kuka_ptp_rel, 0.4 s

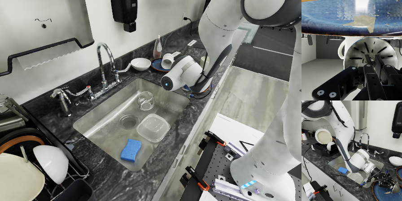R joints 2 23 -21 -133 -94 117 153, 441 -375 72, -3 -96 -27, 100 -3 0, 12. Camera 203 456 543, 42 -63 -66, -81 -59 5

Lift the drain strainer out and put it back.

PTP_REL {A1 -0.08, A2 -0.45, A3 -0.07, A4 -0.04, A5 0.34, A6 0.50, A7 -0.46}
GRIP(0.4)
